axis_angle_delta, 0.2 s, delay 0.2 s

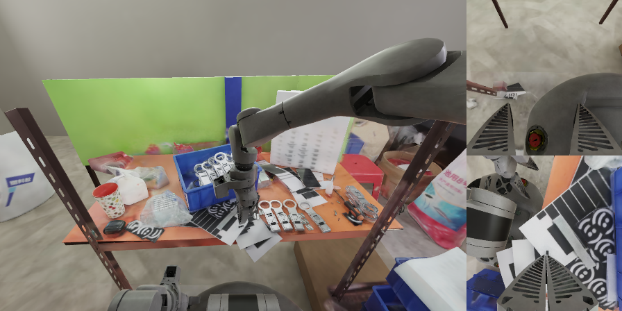R 349 -2 39, 0 1 -100, 96 29 0, 0. L 215 224 -228, 41 0 -91, 0 -100 0, 119. Base. Camera -122 24 588, 86 1 -50, 0 -100 -1

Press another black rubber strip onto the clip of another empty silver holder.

right position: 0.4 -0.3 0.4; rotation: -0.96 0.12 0.24 0.3; gripper: 1.4
left position: 0.0 0.0 0.0
base: 0.0 0.0 0.0
